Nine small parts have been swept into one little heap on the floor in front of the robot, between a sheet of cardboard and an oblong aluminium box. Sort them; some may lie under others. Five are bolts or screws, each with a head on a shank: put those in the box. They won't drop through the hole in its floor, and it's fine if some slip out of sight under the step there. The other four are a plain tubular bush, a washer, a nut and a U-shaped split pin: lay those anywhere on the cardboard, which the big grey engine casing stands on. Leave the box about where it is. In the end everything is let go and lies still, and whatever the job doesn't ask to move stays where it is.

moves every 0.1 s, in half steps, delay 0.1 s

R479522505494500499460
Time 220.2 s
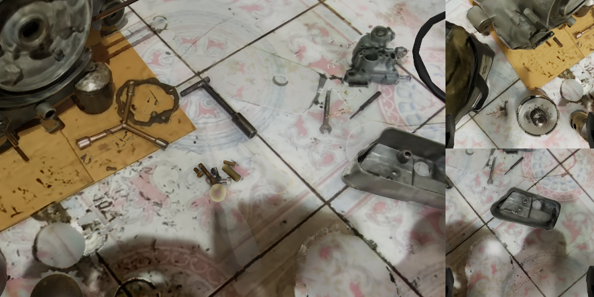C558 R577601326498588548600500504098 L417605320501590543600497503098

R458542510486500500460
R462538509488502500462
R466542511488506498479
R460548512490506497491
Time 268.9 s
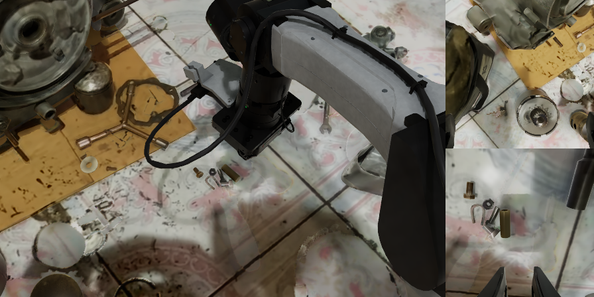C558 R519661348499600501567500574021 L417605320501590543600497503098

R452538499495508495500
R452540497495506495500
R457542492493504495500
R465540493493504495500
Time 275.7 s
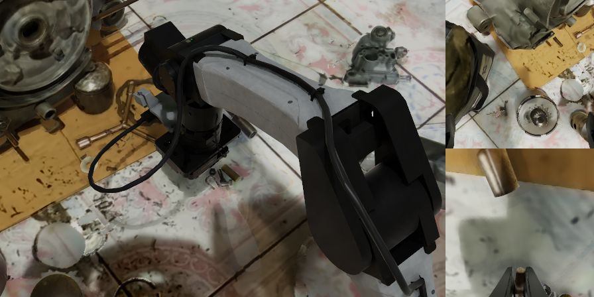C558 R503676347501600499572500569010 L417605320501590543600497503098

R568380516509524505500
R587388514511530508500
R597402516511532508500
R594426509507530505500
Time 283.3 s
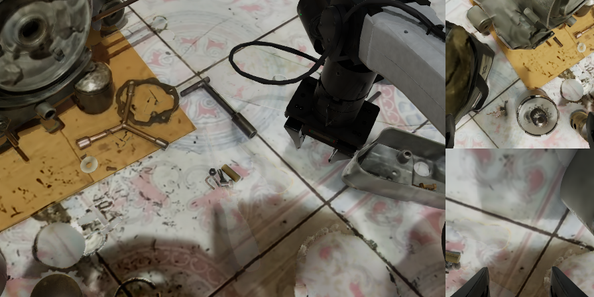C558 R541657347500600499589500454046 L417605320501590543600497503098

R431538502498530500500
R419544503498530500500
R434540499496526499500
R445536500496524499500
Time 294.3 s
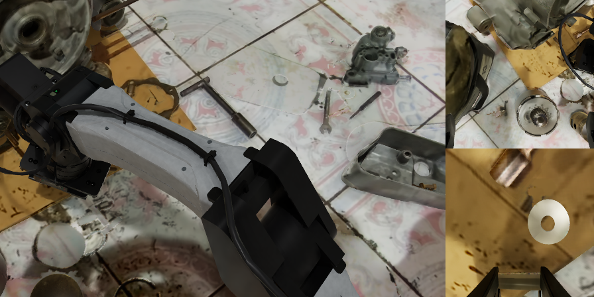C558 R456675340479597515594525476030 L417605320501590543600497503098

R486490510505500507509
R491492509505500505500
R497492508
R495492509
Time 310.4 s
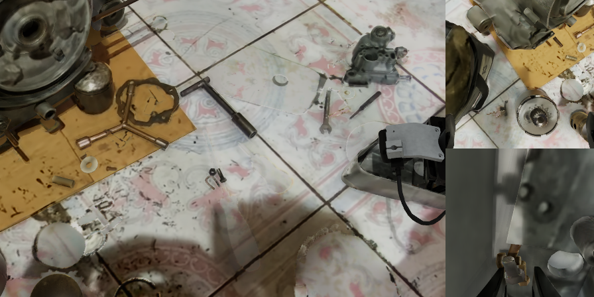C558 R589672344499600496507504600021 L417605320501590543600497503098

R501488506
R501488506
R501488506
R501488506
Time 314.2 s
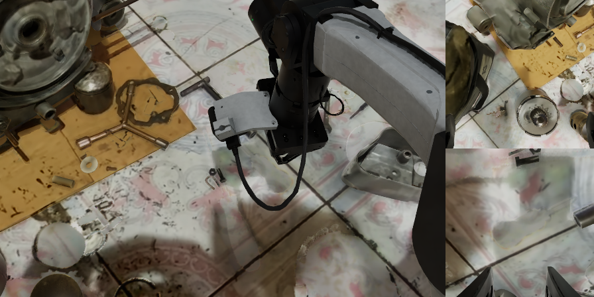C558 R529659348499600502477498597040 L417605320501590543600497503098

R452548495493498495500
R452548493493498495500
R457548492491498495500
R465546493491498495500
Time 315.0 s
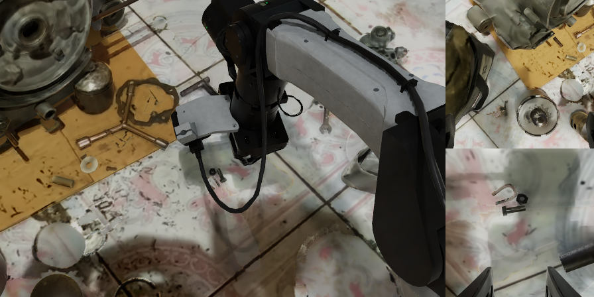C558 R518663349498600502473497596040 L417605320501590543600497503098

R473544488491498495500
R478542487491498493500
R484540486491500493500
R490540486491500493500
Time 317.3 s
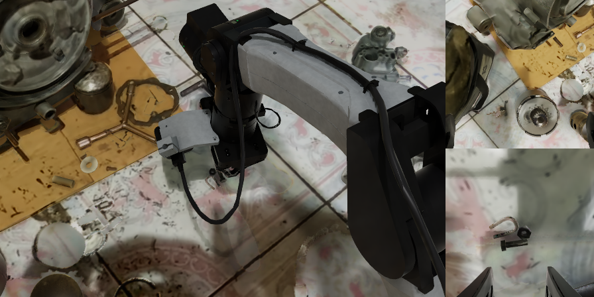C558 R513670348500600499472501596040 L417605320501590543600497503098

R495516493
R498506498
hold
R500502498
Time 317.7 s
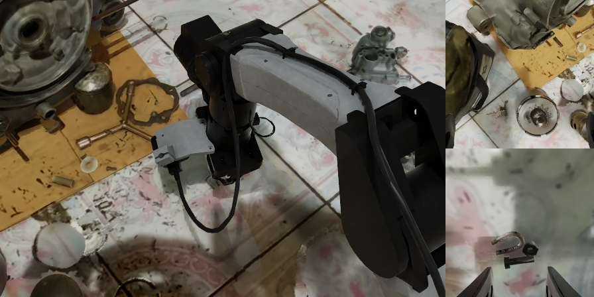C558 R513673347500600499472501596040 L417605320501590543600497503098

hold
hold
R500506498
R500512498
R500516498
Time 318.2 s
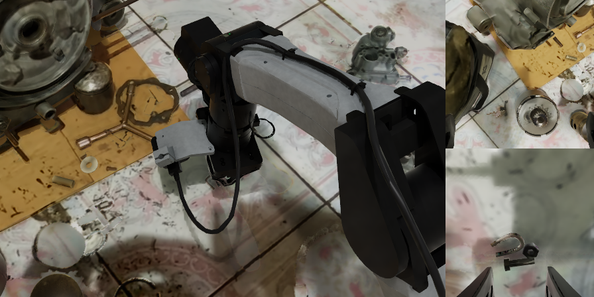C558 R513674347500600499472501596040 L417605320501590543600497503098

R500516498
R500516498
R500514498
R500508498
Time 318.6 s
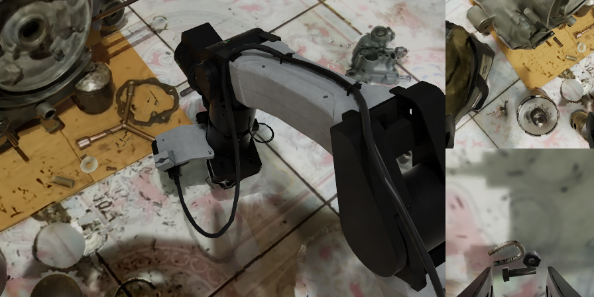C558 R513677347500600499472501596040 L417605320501590543600497503098

R500506498
R500506498
R500504498
R500506498
R500506498
R500506498
R500506498
R500506498498498498495
R500504498498498498495
R500504498498498500494
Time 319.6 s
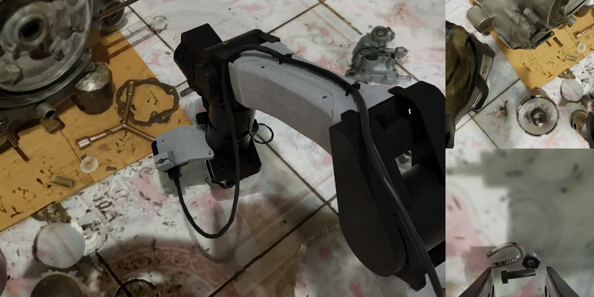C558 R513677347500600499472501596037 L417605320501590543600497503098

R500504498498498500494
R501504496498498500494
R501504496498498500494
R501504496498498500494
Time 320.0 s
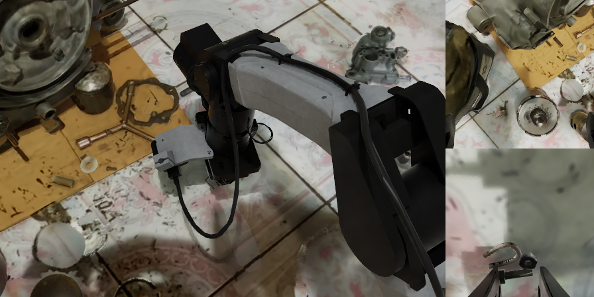C558 R512677347500600500472500596028 L417605320501590543600497503098

R501504496498500500494
R501504496498500500494
R501504496498500500494
R501504496498500500494
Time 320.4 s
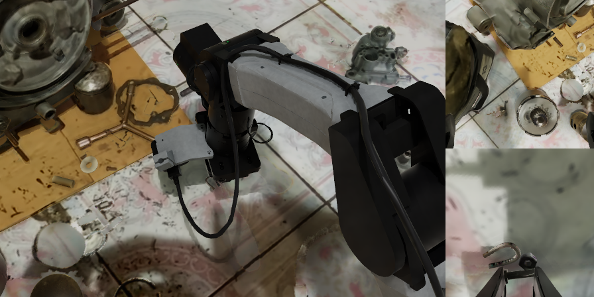C558 R512677347500600500472500596022 L417605320501590543600497503098

R500504498498500500495
R501504496498500500507
R500504498
R501504496
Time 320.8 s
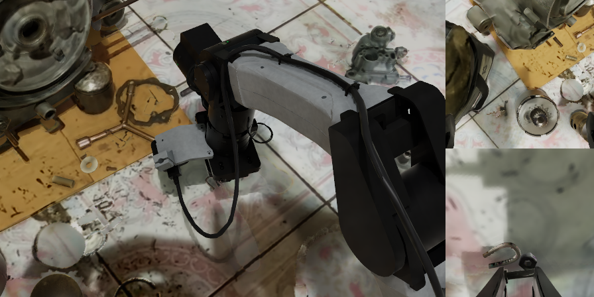C558 R512677347500600500472500596022 L417605320501590543600497503098

R500504498
R501504496
R501504496
R501504496
R500504498
R500504498
R493488509504500503500
R485474520509500507500
R491446519509500505500
R497418518507500505500
R532394519509506505500
R566380522511514508500
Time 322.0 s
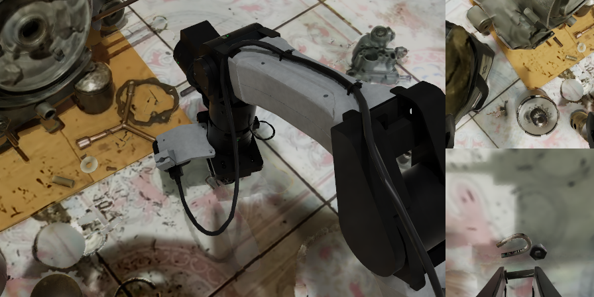C558 R514674346503600496472504596022 L417605320501590543600497503098

R586386520513518508500
R592396523517518510500
R589418511513516508500
R564440503509510505500
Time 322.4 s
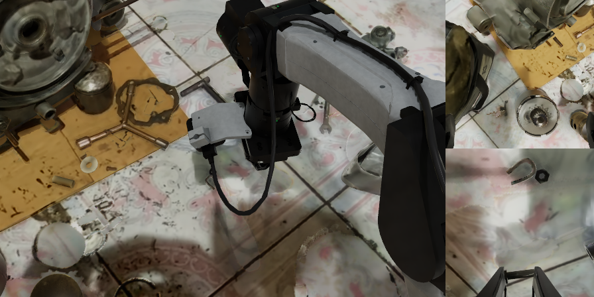C558 R526664347502600496480504598022 L417605320501590543600497503098

R564444503509510505500
R572440502509512505500
R589432503511514506500
R566436507513510506500
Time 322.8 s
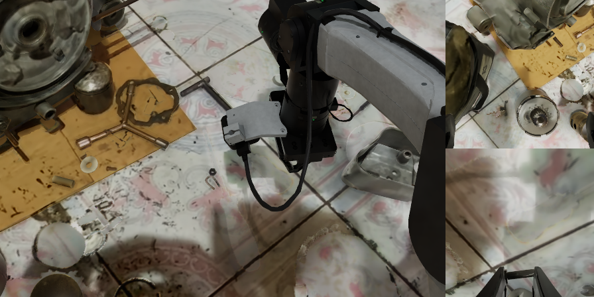C558 R538662345503600493486507599022 L417605320501590543600497503098

R564440505514510504500
R572446504514512504500
R591446503514514504500
R568446506514510504500
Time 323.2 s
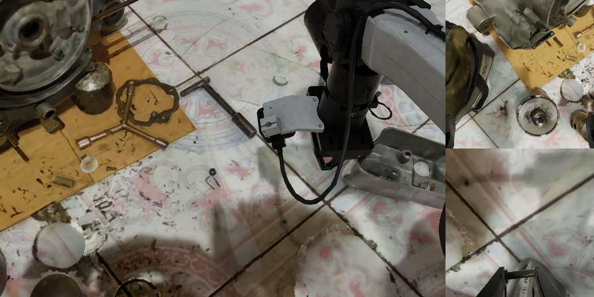C558 R549659345502600493493507599022 L417605320501590543600497503098

R566450505514510504500
R572454502514510502500
R591454501514514502500
R566454503516510502500
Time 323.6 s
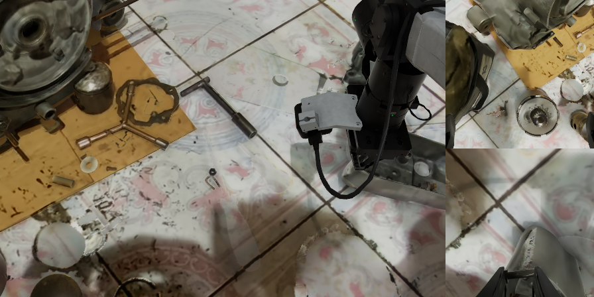C558 R560658345501600492500508600022 L417605320501590543600497503098

R566454503516508502500
R572458502514510500500
R591458501514514500500
R568458502516510500500
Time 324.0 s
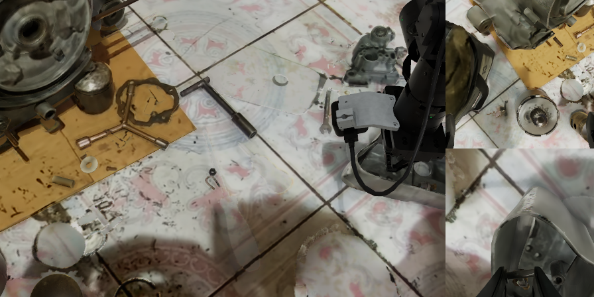C558 R571658344500600492506508600022 L417605320501590543600497503098

R564470501514504500500
R568482502514500500500
R583490502514500500500
R562506503514498500500
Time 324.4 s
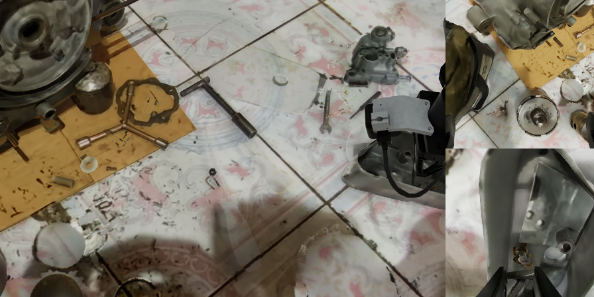C558 R582659344499600493510507599022 L417605320501590543600497503098

R536518503512498500500
R518522501508498499500
R516518500506500499500
R518514503506502499500
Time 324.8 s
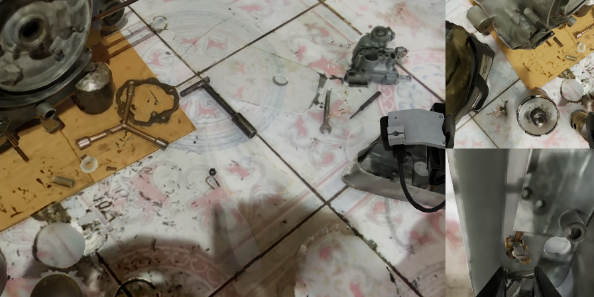C558 R587665344500600496508504600022 L417605320501590543600497503098

R518512503
R518508503
R516502502506502499500
R516500504506502499500
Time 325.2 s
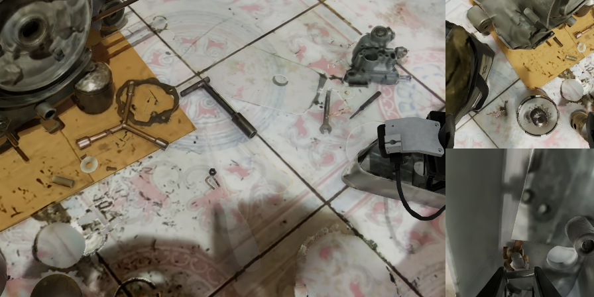C558 R587669343500600496508504600022 L417605320501590543600497503098

R515500506506502499500
R515500508506504499500
R515500508
R515502506
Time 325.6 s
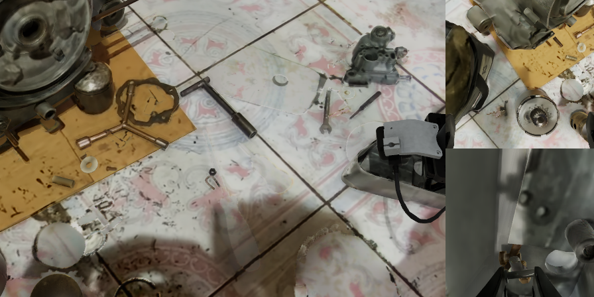C558 R587670344500600497507503600022 L417605320501590543600497503098

R516502504502504500514
R516502504502504500509
R516498504
R515486506506504499500
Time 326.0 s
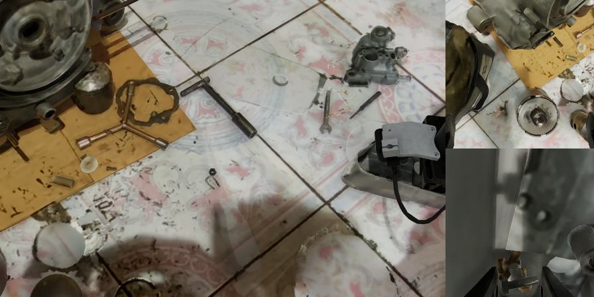C558 R587672344499600496507504600032 L417605320501590543600497503098

R515484506506504499500
R515484506506504499500
R513484508506502499500
R507484509506500499500
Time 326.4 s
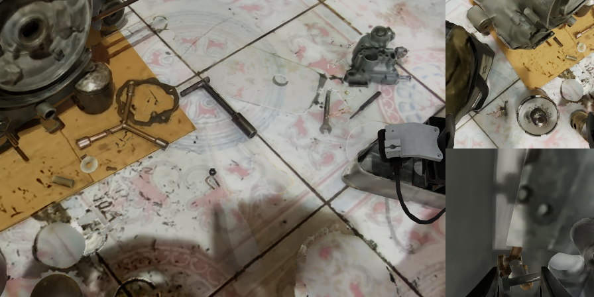C558 R588672344499600495509505600031 L417605320501590543600497503098

R503486508506500499500
R503486508506500499500
R503486508506500499500
R503486507
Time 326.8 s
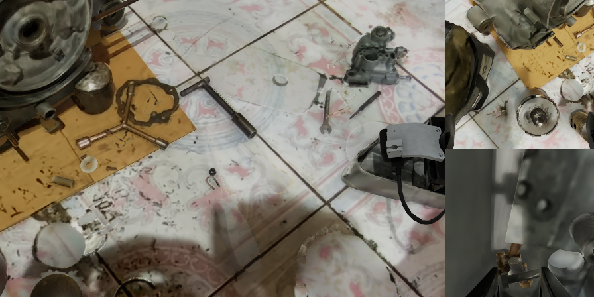C558 R589672344499600496509504600031 L417605320501590543600497503098

R501486506
R499490506
R499494504
hold
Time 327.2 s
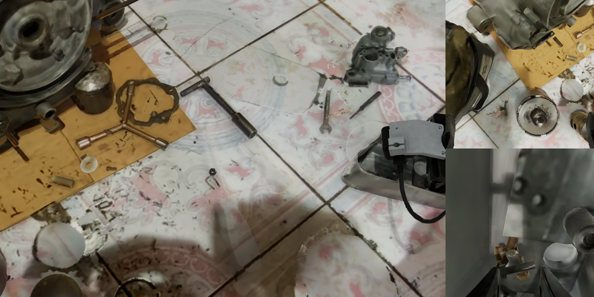C558 R589671344500600498509502600031 L417605320501590543600497503098

hold
R501470510504500499500
R503442519508500499500
R483408518508512499500
R464392511506522499500
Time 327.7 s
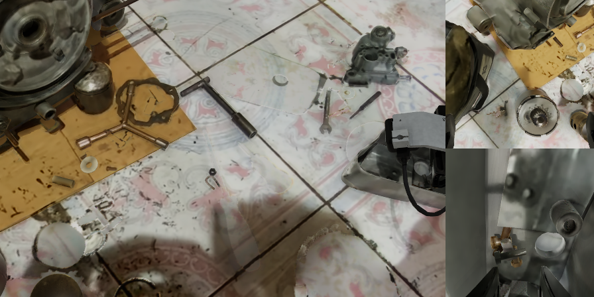C558 R590665346500600500509500600031 L417605320501590543600497503098

R439424505504530501500
R414460506502530500500
R404488496495530503500
R404500492493532503500
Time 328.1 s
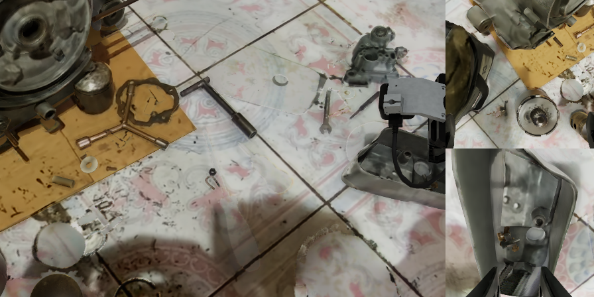C558 R581653347501600503519497598031 L417605320501590543600497503098

R406500493496534501500
R406500491496534501500
R407504489496534501500
R409508489496534501500
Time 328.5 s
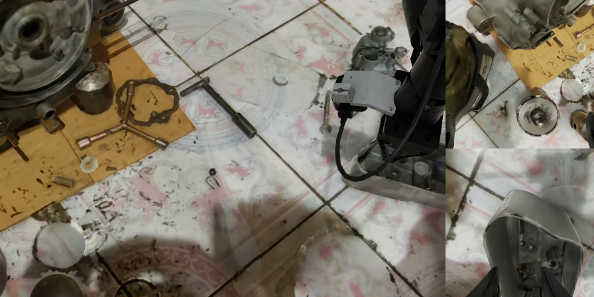C558 R566653347500600501531499595031 L417605320501590543600497503098

R409512489494534501500
R410520491494536499500
R410530495496536499500
R412540495492534499500
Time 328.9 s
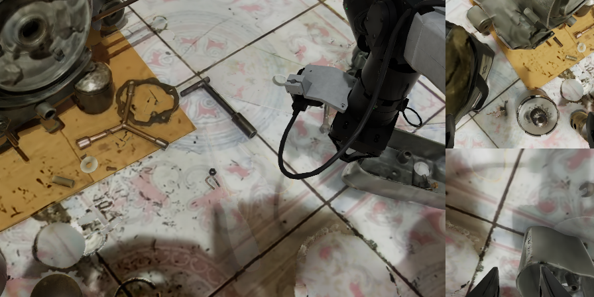C558 R551652345500600502544498590031 L417605320501590543600497503098

R412550495490534499500
R412556495490534499500
R412556495492534499500
R411554497492534499500
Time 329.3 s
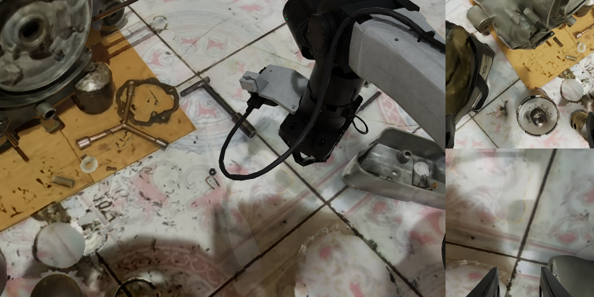C558 R537656345500600502555499583031 L417605320501590543600497503098

R412554495492534497500
R416552496492532497500
R440546493492526497500
R450542495492522497500
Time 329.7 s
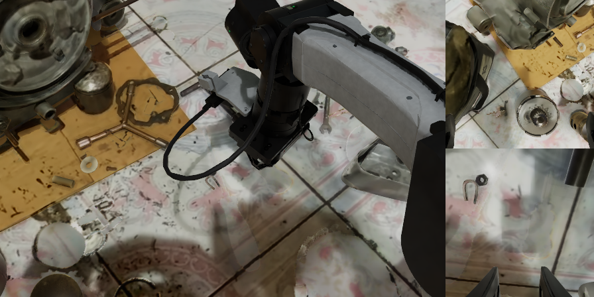C558 R524660345499600502566499576031 L417605320501590543600497503098

R456540496492520497500
R454542495492516497500
R459544492492514497500
R465542491493512495500
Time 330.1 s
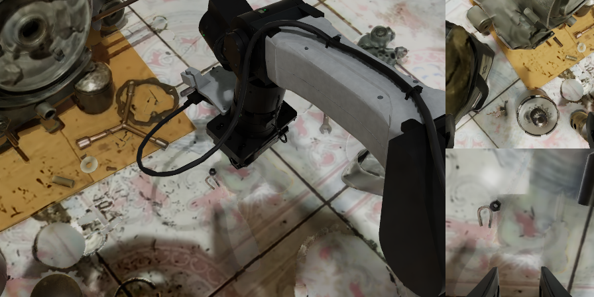C558 R518662346499600502572500570031 L417605320501590543600497503098

R469538492493510495500
R471538492493508495500
R475538492493508495500
R475538490493508495500
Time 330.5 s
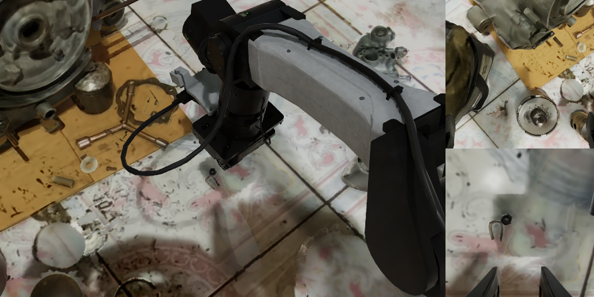C558 R514663346499600502575500566031 L417605320501590543600497503098

R477538491493506495500
R481536489493504495500
R487536490493504495500
R489534490493502495500
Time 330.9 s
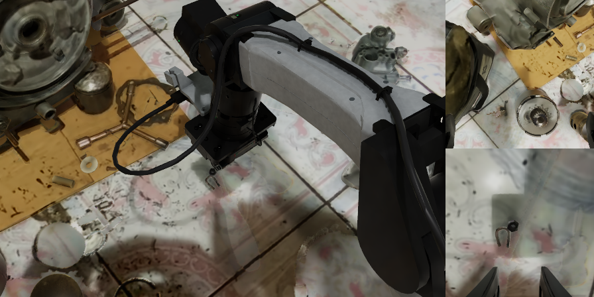C558 R512664346499600502577500564031 L417605320501590543600497503098

R489534490493502495500
R489534490493500495500
R489534490493500495500
R493528491493500495500
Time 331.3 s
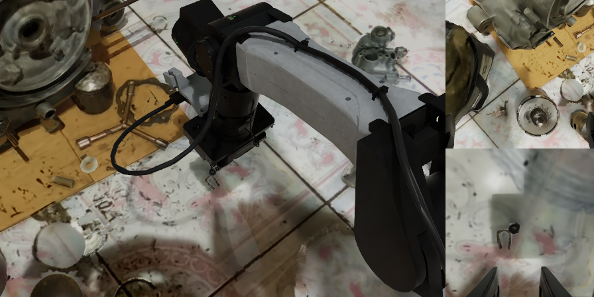C558 R511665346499600501577500564031 L417605320501590543600497503098

R497514495
hold
hold
hold
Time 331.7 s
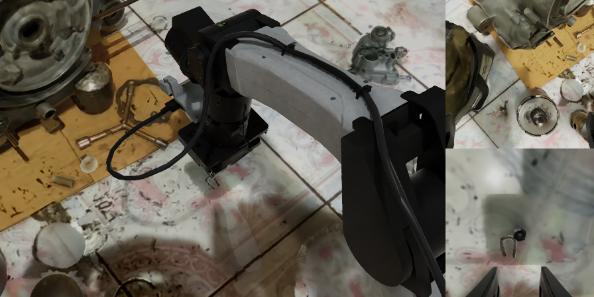C558 R511668345500600499577500564031 L417605320501590543600497503098

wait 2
R497516493
R495528491
R496538485
R503544478
R507538479495500495500
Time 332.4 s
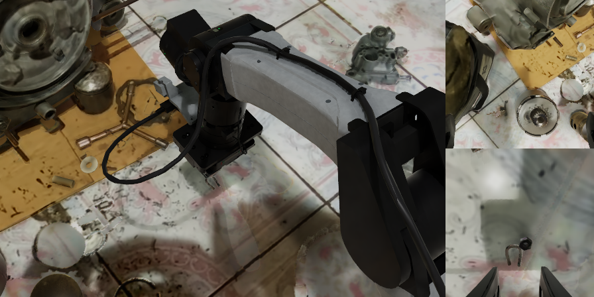C558 R509670345499600501577500564031 L417605320501590543600497503098

R508528483495500495500
R510520485
R512518488
R512518488
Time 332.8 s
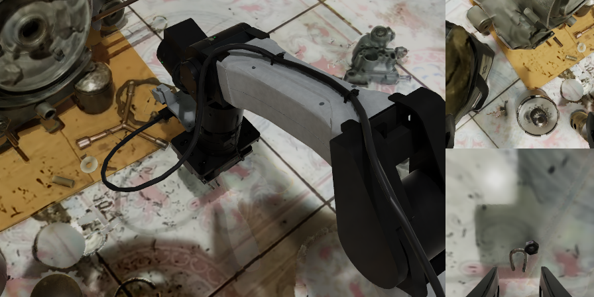C558 R508672344500600500577500564031 L417605320501590543600497503098

R512518488
R509514491
R505514495
R505516497
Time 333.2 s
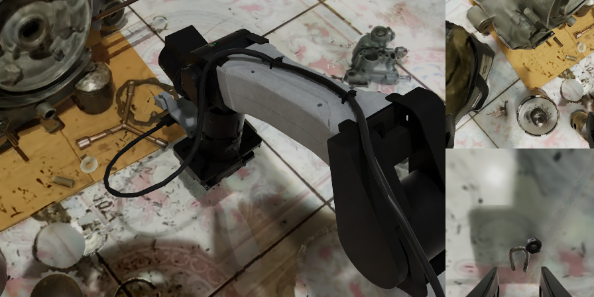C558 R509674343501600499577500564031 L417605320501590543600497503098

R502512498
R502514498
R502516500
R502516498
